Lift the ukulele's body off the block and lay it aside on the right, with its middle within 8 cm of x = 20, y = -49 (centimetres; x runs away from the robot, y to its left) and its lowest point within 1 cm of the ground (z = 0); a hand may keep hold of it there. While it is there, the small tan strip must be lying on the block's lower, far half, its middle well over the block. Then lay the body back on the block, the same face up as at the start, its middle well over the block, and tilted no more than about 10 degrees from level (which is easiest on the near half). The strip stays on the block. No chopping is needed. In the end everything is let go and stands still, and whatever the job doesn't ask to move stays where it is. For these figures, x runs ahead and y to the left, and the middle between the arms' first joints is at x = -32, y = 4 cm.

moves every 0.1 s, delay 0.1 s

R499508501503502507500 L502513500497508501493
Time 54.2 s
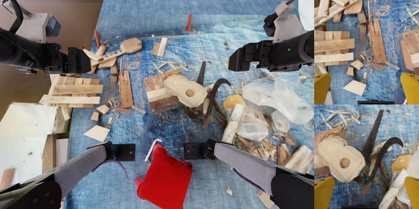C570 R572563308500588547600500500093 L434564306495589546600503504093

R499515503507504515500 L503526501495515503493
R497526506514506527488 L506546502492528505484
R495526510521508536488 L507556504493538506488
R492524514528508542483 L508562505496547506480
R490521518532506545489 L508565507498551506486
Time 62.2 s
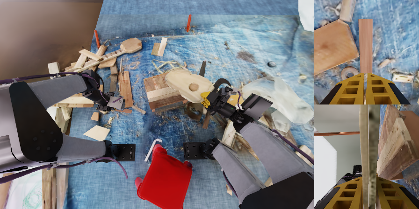C570 R553603300426515566510599489011 L443639296523597497483501401000

R499502499
R499502498
R499502498
R499501499
R499501499
hold
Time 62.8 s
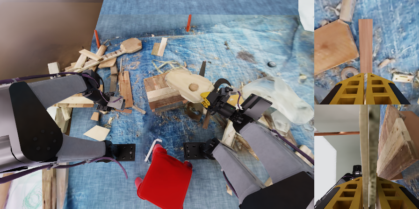C570 R553603299426515566510599489011 L443639296523597497483501401000

hold
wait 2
R507496513498505495490 L509504499501500505500
R515493527496510490490 L518509497502500510500
R532489549492522484490 L527513495503499516500
R549483569491533480490 L531516495504498519500
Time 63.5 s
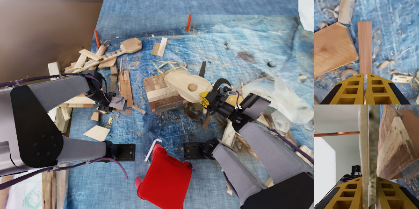C570 R552604301427519566512598485011 L446639295517598497481500402000

R565482580491545481490 L525519499505495517500
R575484582491554484490 L519522502506493514500
R584486579493562490490 L510521505506492509500
R592484577497567493490 L505520506505493505500
R597482572503570496490 L502519505504494503500
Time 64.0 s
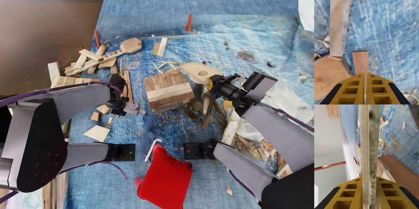C570 R568605325464545582516589458011 L456644292501600500480500402000

R600480567507572497490 L502519503502496502500
R601483560512573497490 L503519501
R602486556514573496490 L503518501
R597493548515567495490 L503515500
R591499541515560494490 L503513499
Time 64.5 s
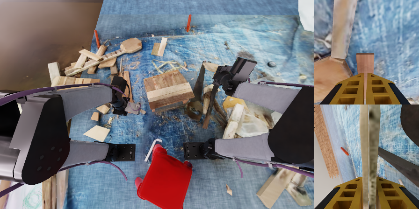C570 R593617346523556579483583446011 L456647293500600502483502401000

R576496530514548493490 L503512498
R564502518509539494490 L502511498
R551502507505530495490 L502511497
R544505502502524496490 L502511497
R538507497500520496490 L502509498
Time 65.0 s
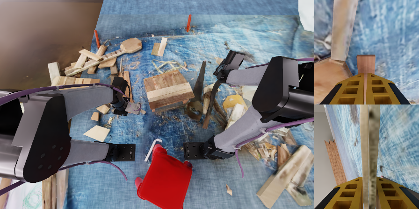C570 R609622360552549570468587463011 L456648293499600502483502401000

R536509495498518497490 L501505500
R532508491498517497490 L501505500
R530507488497516497490 L501505499
R528507485496515497490 L501505498
R527507485496515497490 L501505498
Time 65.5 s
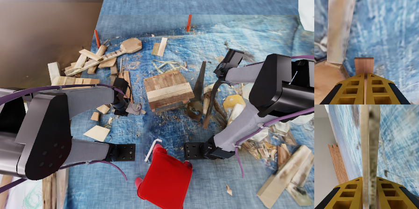C570 R612623363554547569467588466011 L456649293499600502484502401000

R527507485496515497490 L501505498
R527507485496515497490 L501505498
R526507485496514497490 L501505498
R522506484496513497490 L501505498
R516506485495510497490 L501505498
R511506487495508497490 L501505498
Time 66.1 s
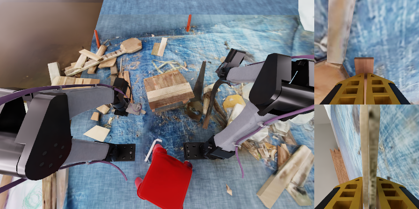C570 R616623363559547566464588469011 L456649293498600502484502401000

R507505490496506497490 L501505498
R505505492496504498490 L501505498
R503504494497502499490 L501505498
R501504497 L501505498
R500502498 L501505498
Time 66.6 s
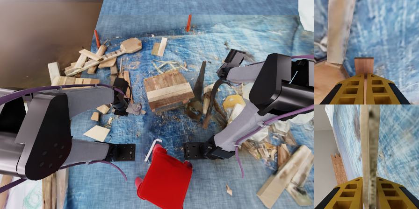C570 R618624361564547561465588469011 L456649293498600502484502401000

R500502498 L501505498
R500502498 L501505498
R500502498 L501505498
R500502498 L501505498
R500502498 L501505498
R500502499 L501505498
R500502499 L501505498
R500502498 L501505498
R500502499 L501505498
R500502499 L501505498
R500502499 L501503498499501499500
R500502499 L501502497499502499500
R500502499 L500502495499505499500
R500502499 L499502493499508499500
R500502499 L498502490500512500500
R499502499 L497502487500515500500
R500502499 L495502483499517500500
R500502499 L494502479497518500500
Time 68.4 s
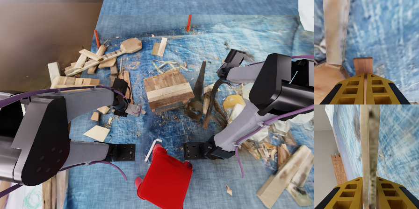C570 R618624361564547561465588469011 L456649293499600505476505403000

R499502499 L493502476496518500500
R500502499 L492502473494518501500
R500502499 L491503473493516501500
R499502499 L491503473492514501500
R499502499 L492502475492511501500
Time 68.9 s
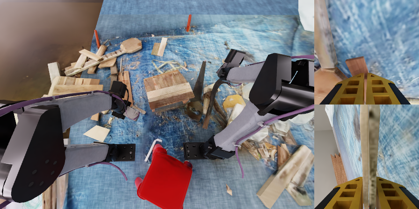C570 R618624361564547561465588469011 L456649291500600509458508410000

R500502499 L493502476492508501500
L494499477492505500500
R500502499 L494497478492503500500
L495494478492502500518
L495491480492502500518
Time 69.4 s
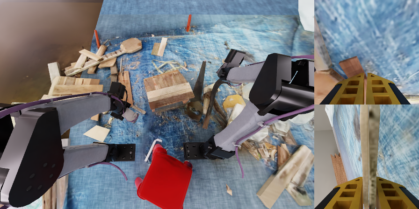C570 R618624361564547561465588469011 L455649289500600508452507413002

L496489484494502500540
L497488489496501500527
L498489492497501500514
L498490494
L498491495
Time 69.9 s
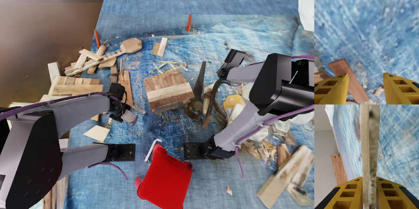C570 R618624361564547561465588469011 L454648286499600503451502413043

L498491497
L499491498
L499491498
L499492499
L499494500
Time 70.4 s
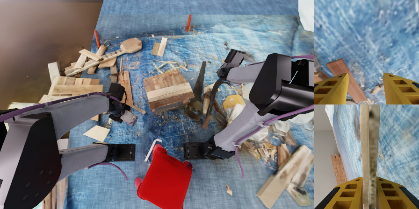C570 R619624360564547561465588469011 L454647285499600502451501413043

L499497500
hold
hold
hold
hold
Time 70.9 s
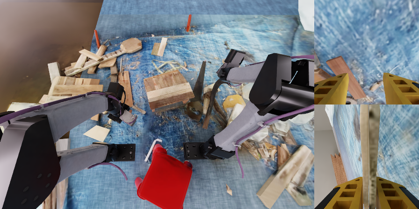C570 R619624360564547561465588469011 L453646284499600501451501413043

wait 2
L507500502
L514500502
L522501502
L527502501
L524506501
L519510500499496500500
L511514500499496500500
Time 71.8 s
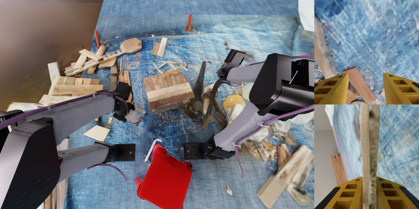C570 R619624360564547561465588469011 L461645285499600503448502415043

L507515502500496500500
L505514503501497499500
L505514502
L503512501
L501512500
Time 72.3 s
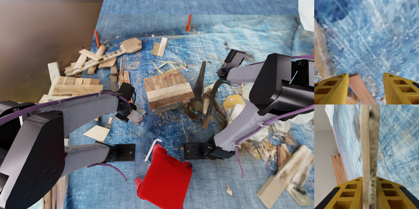C570 R619624360564547561465588469011 L462647286499600502450502413043

L498511499
L496510498
L493510494
L490510491
L489510487
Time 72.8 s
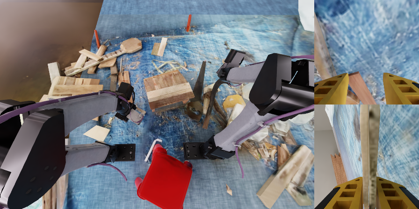C570 R619624360564547561465588469011 L461648286499600502451502413043

L489507486
L488506486
L488506485
L490505487
L492505488
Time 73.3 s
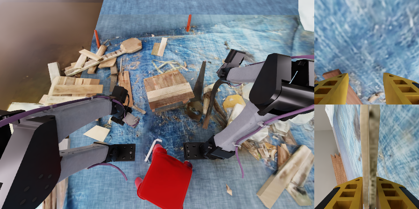C570 R619624360564547561465588469011 L455649282499600501452501412043

L495505490
L497506491
L499502494
L500499495
L499495501500500500500
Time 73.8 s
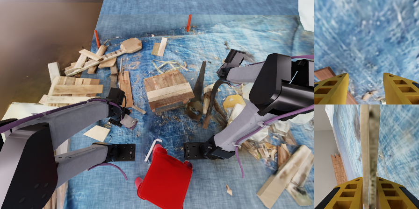C570 R619624360564547561465588469011 L454648280499600503451502413043

L498493504499498500500
L496494512498497500500
L495495520498496500500
L495500516497497500500
L496504509496498500500
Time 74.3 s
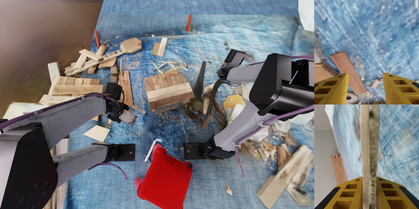C570 R619624360564547561465588469011 L452645287500600506454505411043

L498506500496499500500
L500506497496500500500
L500506496496500500500
L500506496496500500500
L500506495497500500500
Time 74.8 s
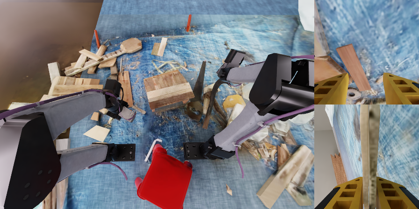C570 R619624360564547561465588469011 L452644289499600505455504411043

L500506495497500500500
L500505496
L500504496
L501502497
L501501498
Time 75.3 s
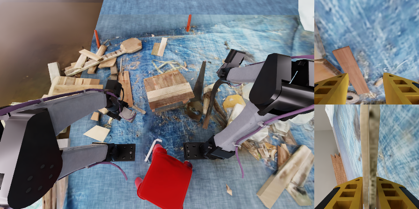C570 R619624360564547561465588469011 L452646288499600503455502411043

L501501498
hold
hold
hold
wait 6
L506499496500501500517
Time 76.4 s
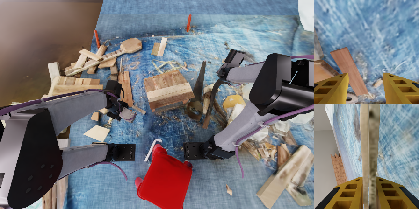C570 R619624360564547561465588469011 L451646288499600502455502411043

L511498491500502500517
L519498485500503500529
L523497482501502500520
L521497484502501500524
L517499486501499500514
